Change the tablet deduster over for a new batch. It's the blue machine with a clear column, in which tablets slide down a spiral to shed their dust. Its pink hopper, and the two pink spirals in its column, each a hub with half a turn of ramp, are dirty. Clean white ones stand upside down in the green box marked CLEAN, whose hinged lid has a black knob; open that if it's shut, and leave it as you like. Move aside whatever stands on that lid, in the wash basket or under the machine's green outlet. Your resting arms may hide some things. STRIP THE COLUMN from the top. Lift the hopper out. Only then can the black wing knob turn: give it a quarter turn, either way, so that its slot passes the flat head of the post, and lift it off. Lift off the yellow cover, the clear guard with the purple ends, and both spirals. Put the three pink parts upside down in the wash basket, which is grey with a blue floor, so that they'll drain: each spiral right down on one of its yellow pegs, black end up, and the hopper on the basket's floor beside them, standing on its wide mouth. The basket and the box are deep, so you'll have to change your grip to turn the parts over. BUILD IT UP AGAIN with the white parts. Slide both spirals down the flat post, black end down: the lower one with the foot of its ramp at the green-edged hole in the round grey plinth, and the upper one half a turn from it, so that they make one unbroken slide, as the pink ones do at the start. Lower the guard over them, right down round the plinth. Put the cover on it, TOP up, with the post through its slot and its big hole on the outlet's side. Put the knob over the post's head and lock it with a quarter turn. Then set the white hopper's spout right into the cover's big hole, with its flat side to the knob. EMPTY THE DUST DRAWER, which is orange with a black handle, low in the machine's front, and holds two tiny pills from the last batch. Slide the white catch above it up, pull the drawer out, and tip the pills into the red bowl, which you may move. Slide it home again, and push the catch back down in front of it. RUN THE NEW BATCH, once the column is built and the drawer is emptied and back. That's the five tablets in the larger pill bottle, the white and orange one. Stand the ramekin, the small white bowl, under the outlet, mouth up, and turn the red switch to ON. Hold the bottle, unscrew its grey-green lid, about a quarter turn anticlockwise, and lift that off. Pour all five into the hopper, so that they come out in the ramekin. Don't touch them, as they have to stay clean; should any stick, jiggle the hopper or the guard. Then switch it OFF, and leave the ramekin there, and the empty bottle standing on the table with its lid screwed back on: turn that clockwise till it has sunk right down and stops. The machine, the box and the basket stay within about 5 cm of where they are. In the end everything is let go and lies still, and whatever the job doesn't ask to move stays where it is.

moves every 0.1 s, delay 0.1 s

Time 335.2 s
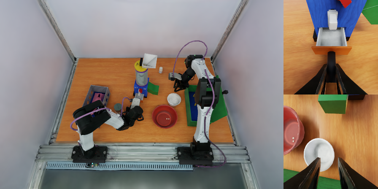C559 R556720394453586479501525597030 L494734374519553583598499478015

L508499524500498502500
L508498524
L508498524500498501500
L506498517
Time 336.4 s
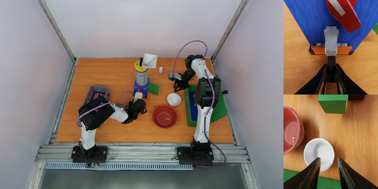C559 R556720394453586479501525597030 L496734383515553583598500482015

L501498500
L501498500
L501498500
L501498500
L501498500
L501498500
hold
hold
hold
L501498501
hold
hold
L501498500
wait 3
L501496502502500499515
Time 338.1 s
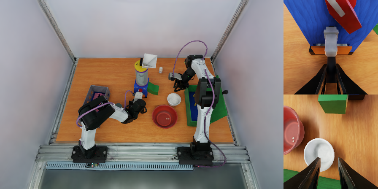C559 R556720394453586479501525597030 L496734384515553583598501482015

L502493503503500499515
L504488509510500496513
L504483515518499494500
L501485518522498493500
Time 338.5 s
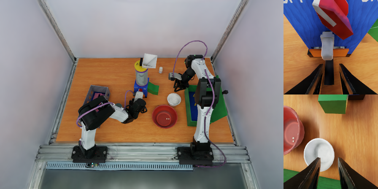C559 R556720394453586479501525597030 L498732385517550585598500480029

L496493516522498495500
L495497513516498496500
L493500510509498497500
L492502505504497498500
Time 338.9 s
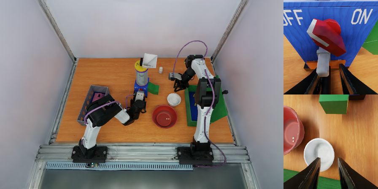C559 R556720394453586479501525597030 L500731389520534592598501479030

L491503503501497499500
L489504496498497500500
L487504489496497501500
L486499488491497502500
L485493486486497504500
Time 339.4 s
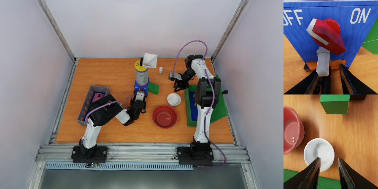C559 R556720394453586479501525597030 L500731390520533592598502478030

L488481490486497502500
L492475493486497500500
L494486495489497499500
L492500496491497500500
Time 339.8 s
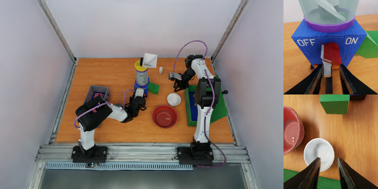C559 R556720394453586479501525597030 L499722388520541589598501478030

L490510495493497501500
L490511496495497501500
L491507498496496499500
L492505499497496499500
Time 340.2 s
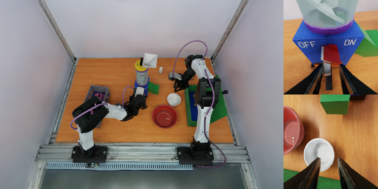C559 R556720394453586479501525597030 L499722387519546587597502478030

L493503499498496499500
L495501499
L497499500
L497498500
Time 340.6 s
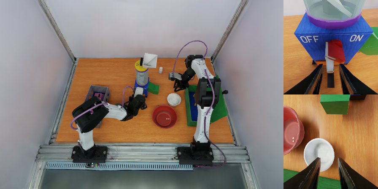C559 R556720394453586479501525597030 L498724387518548586598500480030

L497497500
L497497500
L498498500
hold
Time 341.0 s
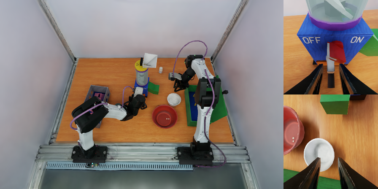C559 R556720394453586479501525597030 L498723387517547586598500481030

L499502500
L499502499
L500502499
L500502499
L500502499
L500502499
L500502499
L500502499
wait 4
R498510501501500500500 L500501500500501500494
R496520503502500500500 L500501500500501500494
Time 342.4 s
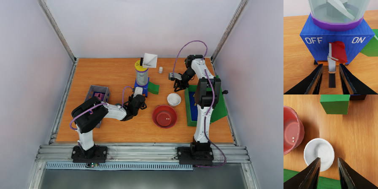C559 R556720394453586479501525597030 L497723387516547587598500482029

R494531502 L501500500500501500489
R493537501 L502499501501501499489
R492537500 L502498501501501499489
R490536498501499501500 L502498501501500498491
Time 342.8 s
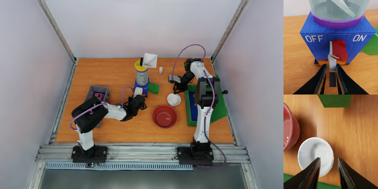C559 R556727393453586478502525597030 L497723387517548586598500481015

R492525500 L501503502501500499492
R494516502 L501507502501499499493
R495511502 L500513502501499499495
R495510500 L500519501500499500495
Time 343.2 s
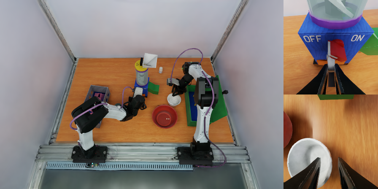C559 R554733393453586480501523597030 L497724387517547586598500480012

R495510498498500501494 L500516501500499500504
R496509497498500501494 L500511501
R496507497498500500489 L500506501
R498503498499500500489 L500506501
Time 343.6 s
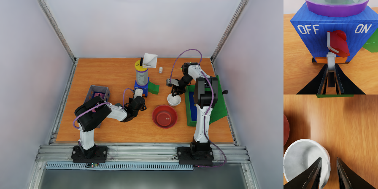C559 R554735393453586479501524597024 L497727387517547586598500480012

R499500501500500500489 L500506501
R500499501500500500491 L500506501
R500499500500500500492 L500505501
R501499500500500500494 L500505500
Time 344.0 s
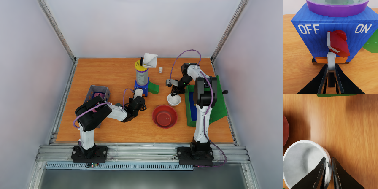C559 R553735392453586479501524597009 L497727387517546587598500481012

R501499500500500500495 L500505500
R501499500500500500495 L500505500
R501499500500500500495 L500505500
R501499500500500500504 L500505500
L500505500
L500505499
L500505499
L500505499
L500505500
L500505499499500500520
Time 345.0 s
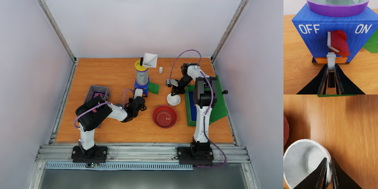C559 R553735392453586479501524597007 L497727387517546587598500481012

L500505499499500501520
L499505499499500501516
hold
L500498500
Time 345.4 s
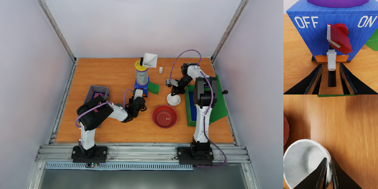C559 R553735392453586479501524597007 L497729387516547587598501481031

L500498500
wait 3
L497497491
L495496482499499500500
L492492471
L491484465
L494474467
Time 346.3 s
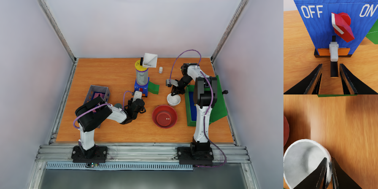C559 R553735392453586479501524597007 L496729382516548586598501481031

L494468472501499499500
L494477483
L492490490
L491502495499498503500
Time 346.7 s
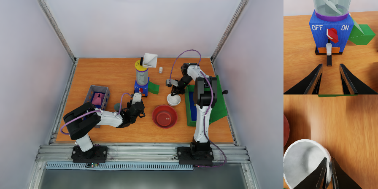C559 R553735392453586478501525597007 L496719375519545587598497480031

L492508495498498504500
L493506496499498503500
L494504497
L496503497
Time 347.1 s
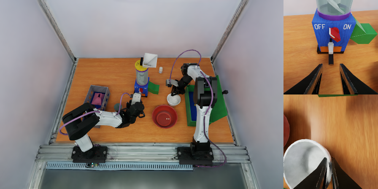C559 R553735392453586478501525597007 L495719374517547587598499481031

L498501498
hold
hold
hold
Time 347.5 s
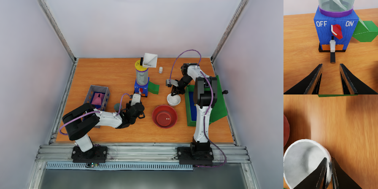C559 R553735392453586478501525597007 L494720374516547587598501482031

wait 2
R500487502499504499500 L510493496504497491500
R501474503499508497500 L518488491507493482500
R502467514500523493500 L530482485512490469500
R503463524502537489500 L537479484515487459500
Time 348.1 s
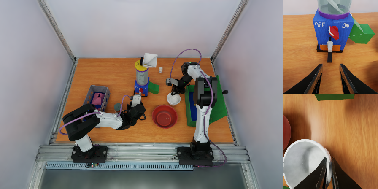C559 R553733393453586479504526596007 L497718371517543589598494484031

R505464531504547488500 L527481494515487455500
R504468536507552488500 L516479505515487452500
R503479535508554492500 L497477521514488453500
R503491534507556496500 L485476530514490454500
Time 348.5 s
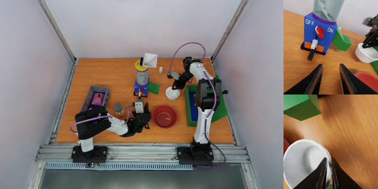C559 R554724399457590497544524587007 L506716367522525594592462489031

R504498536509556500500 L476482534511492463500
R505497541512557503500 L475487533509493470500
R504497543515554506500 L488489521507498480500
R503496544517552509500 L499492510505502487500
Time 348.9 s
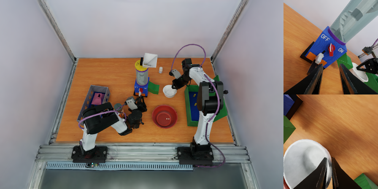C559 R555728403464592515581523554007 L498713377514510599576436496031

R500500539517541508500 L505496503503504493500
R499505533516530507500 L505499502502504496500
R496507526515519504500 L505502501501504498500
R494509520514511502500 L506503501500504499500
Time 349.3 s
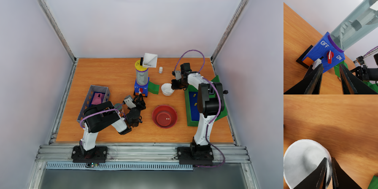C559 R555734407468590531594526522007 L497710378514505599571430494031

R487504511512506500500 L505504501500504500500
R481501503510504499500 L503503501
R477501493507503498500 L501501501
R476501487505503498500
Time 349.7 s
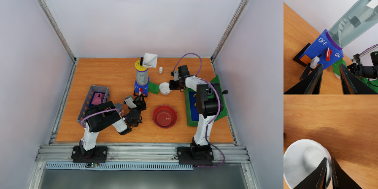C559 R551735409468587538594527519007 L498711378517505598570429491031

R477501485504503498500
R478501484504504498500
R479501484504503498500
R479501484504502498500
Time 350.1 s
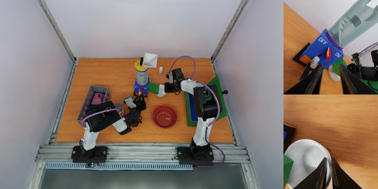C559 R542735403468586539594527519007 L498712378518505598570429491031

R487501490504502498500
R495501496504503498500
R502501500504504498500
R504501501504503498500
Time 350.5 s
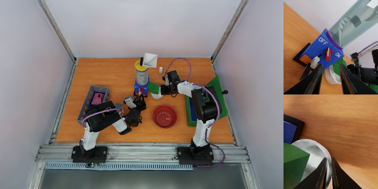C559 R537735400467586538594527520007 L498712378518505598570429491031

R504501501504503498500
R504501501504503497500
R504501501504502497500
R504501502503502497500
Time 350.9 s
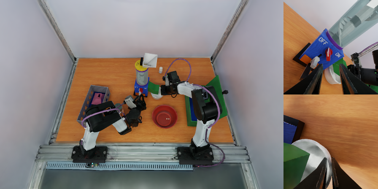C559 R537735400467586540594527519007 L498712378518505598570429491031

R503501502
R503501502
R503501502
R503501502
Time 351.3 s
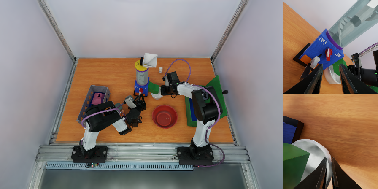C559 R537735399469585541595526518007 L498712378518505598570429491031

R502501502
R502501501
R502501501
hold
